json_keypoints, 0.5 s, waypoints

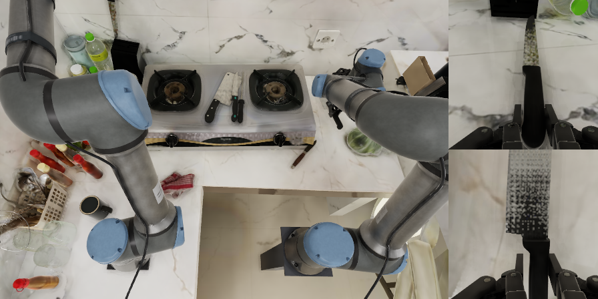R 554 -490 59, 0 0 -100, 25 -97 0, 26. L 798 394 454, 55 20 -81, -6 98 20, 26. Camera -87 -3 941, 46 -1 -89, 1 -100 2
{"right": {"points": [553.9, -490.2, 178.8, 548.4, -467.8, 58.7, 560.2, -512.8, 58.8]}, "left": {"points": [733.0, 370.3, 551.6, 797.0, 416.3, 458.3, 799.8, 371.8, 449.3]}}

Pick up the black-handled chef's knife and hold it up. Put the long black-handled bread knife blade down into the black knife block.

{"right": {"points": [553.7, -490.2, 178.7, 551.7, -480.7, 58.7, 556.8, -500.0, 58.7]}, "left": {"points": [733.2, 372.8, 536.5, 798.5, 405.7, 440.8, 799.5, 386.1, 436.9]}}
